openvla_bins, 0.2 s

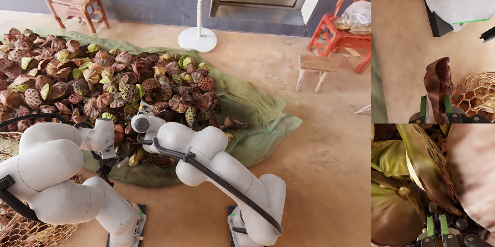R -307 -18 1251, -30 -7 95, 87 40 31, 11. L -433 304 1062, -12 95 30, -14 28 -95, 23. Camera 1153, -1 -54 -84

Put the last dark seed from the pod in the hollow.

128 128 128 128 128 128 0 128 135 130 127 133 135 0
